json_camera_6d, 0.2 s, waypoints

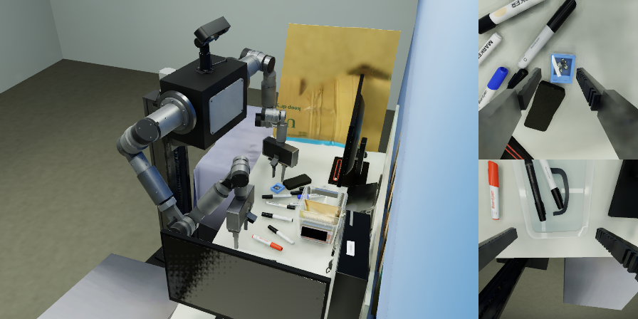R 6 267 1567, 1 83 56, -34 53 -78, 91. L 173 78 2012, -2 83 56, -76 -37 53, 42. Base. Camera 1285, 0 -83 -56
{"right": {"position": [0.006, 0.267, 1.567], "rotation": [0.940, 0.187, -0.284, -0.340, 0.530, -0.777], "gripper": 0.091}, "left": {"position": [0.173, 0.078, 2.012], "rotation": [-0.644, 0.414, -0.643, -0.764, -0.370, 0.528], "gripper": 0.042}, "base": [0.000, 0.000, 0.000]}

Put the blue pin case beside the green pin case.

{"right": {"position": [0.007, 0.267, 1.567], "rotation": [0.940, 0.187, -0.285, -0.340, 0.530, -0.777], "gripper": 0.092}, "left": {"position": [0.173, 0.083, 2.026], "rotation": [-0.681, 0.411, -0.607, -0.732, -0.385, 0.562], "gripper": 0.041}, "base": [0.000, 0.000, 0.000]}
